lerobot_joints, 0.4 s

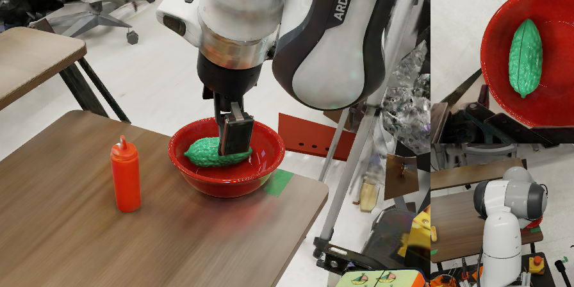R joints -8 34 -17 -125 -44 181 -23, 578 -233 91, 29 -28 -91, -65 64 -41, 88. Camera 200 389 556, 43 -70 -56, -85 -52 0
{"j1.pos": -8.2, "j2.pos": 33.9, "j3.pos": -17.4, "j4.pos": -125.1, "j5.pos": -44.0, "j6.pos": 180.8, "j7.pos": -22.7, "grip.pos": 100}

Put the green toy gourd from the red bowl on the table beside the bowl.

{"j1.pos": -9.1, "j2.pos": 39.8, "j3.pos": -17.6, "j4.pos": -120.9, "j5.pos": -43.5, "j6.pos": 182.7, "j7.pos": -22.7, "grip.pos": 66}
